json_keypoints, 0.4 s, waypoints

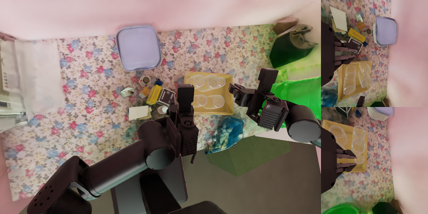R 362 -347 151, 52 -11 -84, -16 -99 3, 15. L 346 -79 166, 52 -26 -81, -15 -97 21, 15. Camera 327 145 782, 1 -24 -97, -18 -96 24
{"right": {"points": [298.8, -333.3, 252.3, 364.6, -329.5, 150.4, 358.9, -364.3, 151.6]}, "left": {"points": [283.3, -48.5, 263.4, 343.3, -96.0, 169.4, 348.5, -62.5, 162.1]}}

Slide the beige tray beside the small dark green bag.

{"right": {"points": [273.8, -179.5, 233.5, 341.3, -194.0, 133.3, 333.9, -232.9, 142.2]}, "left": {"points": [300.6, 81.6, 267.4, 370.6, 38.7, 178.1, 374.7, 73.5, 171.7]}}
